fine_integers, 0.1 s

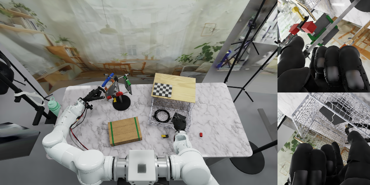R 361 -269 151, 43 18 -88, -88 28 -37, 31, tips -1 -123 193, 17 -154 191, 11 -119 114, 15 -111 103, 21 -115 96. L 547 277 279, -3 -98 -18, 100 -3 0, 31, tips -31 136 201, -22 165 201, -11 118 119, -7 115 105, 2 117 92. Camera -119 -7 1290, 56 2 -83, -1 -100 -3
36076,-26898,15130,-16325,21018,-1702,3111,-74,-12333,19319,1690,-15353,19122,1054,-11924,11357,1466,-11113,10286,2080,-11484,9624,54727,27699,27911,13599,13306,-11395,3138,-3080,13584,20079,-2200,16536,20074,-1124,11822,11900,-723,11455,10522,189,11719,9202

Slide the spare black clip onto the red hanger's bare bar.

33378,-24903,14271,-17445,20588,-169,3911,-220,-12196,19373,1617,-15535,19258,1052,-11925,11356,1464,-11113,10285,2078,-11485,9622,54700,27703,27934,13614,13305,-11390,3407,-3070,13585,20079,-2186,16513,20067,-1121,11820,11905,-720,11452,10526,185,11723,9196
